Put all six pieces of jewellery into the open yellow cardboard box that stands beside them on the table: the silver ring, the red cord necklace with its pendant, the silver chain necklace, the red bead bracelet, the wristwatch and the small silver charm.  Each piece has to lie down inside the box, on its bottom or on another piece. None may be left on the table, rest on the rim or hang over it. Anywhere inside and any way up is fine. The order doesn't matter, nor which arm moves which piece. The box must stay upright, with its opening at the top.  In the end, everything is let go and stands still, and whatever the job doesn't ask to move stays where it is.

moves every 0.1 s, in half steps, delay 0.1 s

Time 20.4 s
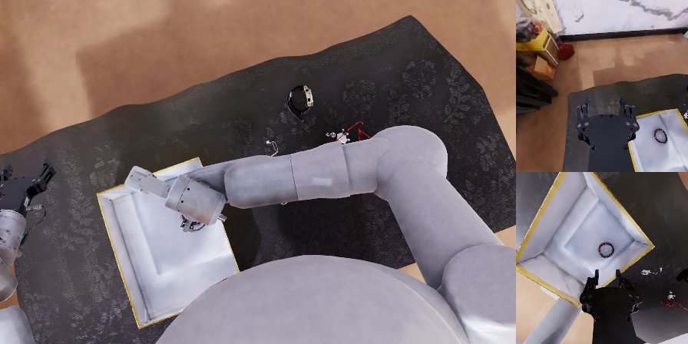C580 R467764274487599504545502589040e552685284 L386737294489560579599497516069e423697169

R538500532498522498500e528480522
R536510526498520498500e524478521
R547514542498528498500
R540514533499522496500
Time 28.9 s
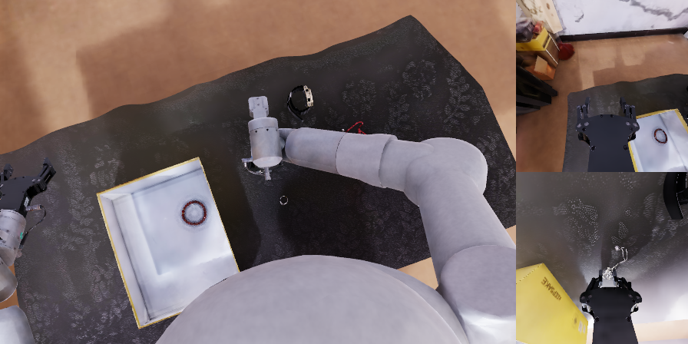C580 R503796303500600501599500514023e567689282 L386737294489560579599497516069e423697169

R471426470503464505500
R468432465505464505500
R460440455505462505500
R459446449504462503500
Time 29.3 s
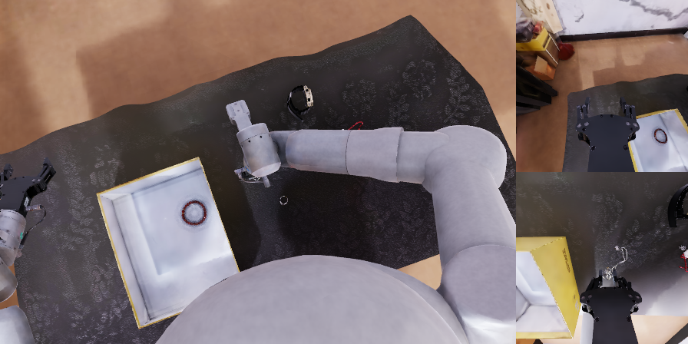C580 R497782297497600503592502538023e572685285 L386737294489560579599497516069e423697169

R457454449504466503500
R453458450505466505500
R467472463504476503500
R467474461504476503500
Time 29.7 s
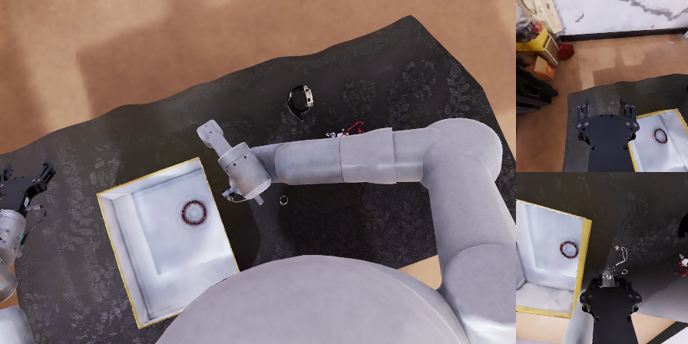C580 R490774287494600505581502559023e569683287 L386737294489560579599497516069e423697169

R462470454504470503500e470480516
R465474460501476504500e471476521
R466474467503476505500
R462472456504472503500
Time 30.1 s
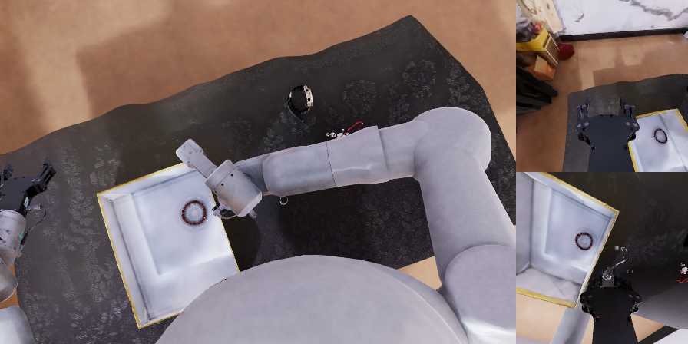C580 R483769278491599505568502573023e563680289 L386737294489560579599497516069e423697169

R466476458504476503500
R464482458504476503500
R459484449504470503500e449480508
R464486456504476503500e453476511
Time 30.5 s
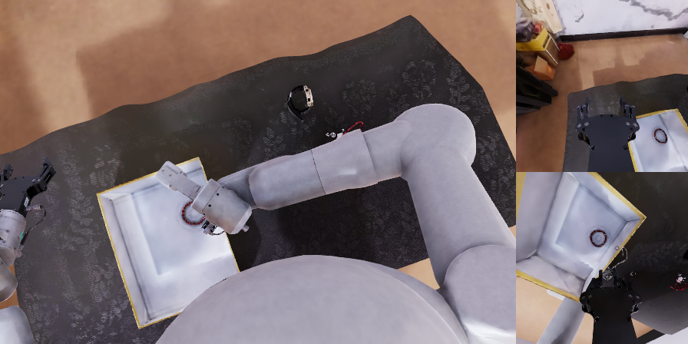C580 R476765268488599505552502585023e556679289 L386737294489560579599497516069e423697169

R465498462504476503500
R461512451504470503500
R468510459502478502500
R476530467502478502500
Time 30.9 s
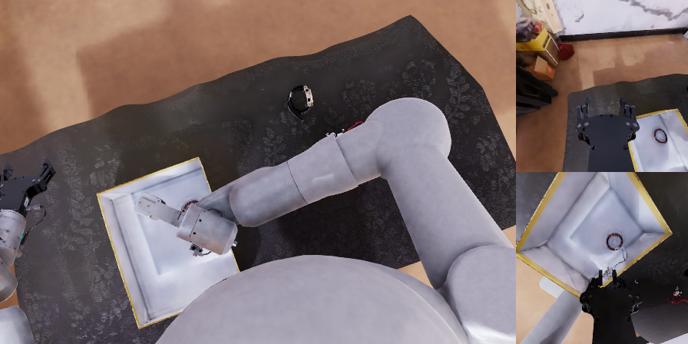C580 R469766260486599505537501593023e547678289 L386737294489560579599497516069e423697169

R477552471504470503500
R486542471502478500500
R491546482502490500500
R492562488500494500500e495536466
